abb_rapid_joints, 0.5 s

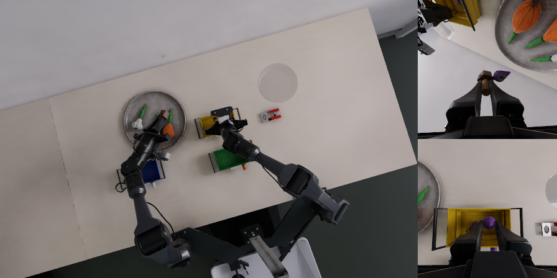R joints 35 135 -109 -20 53 54, 443 -1 73, 40 -1 -92, -4 -100 -1, 26. L joints 9 113 -69 -88 44 -105, 497 235 184, 68 -57 -46, 25 77 -59, 15. Camera 339 94 1481, 4 -1 -100, -28 -96 0
T_ROB_R: MoveAbsJ [34.7,134.6,-108.6,-20.0,53.4,53.7], vmax, fine, tool0;
T_ROB_R: g_MoveTo 25.8;
T_ROB_L: MoveAbsJ [8.8,113.0,-69.0,-88.2,43.5,-105.3], vmax, fine, tool0;
T_ROB_L: g_MoveTo 14.9;

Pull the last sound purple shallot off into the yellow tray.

T_ROB_R: MoveAbsJ [34.3,137.7,-106.7,-22.7,48.7,57.4], vmax, fine, tool0;
T_ROB_R: g_MoveTo 19.9;
T_ROB_L: g_MoveTo 0.0;
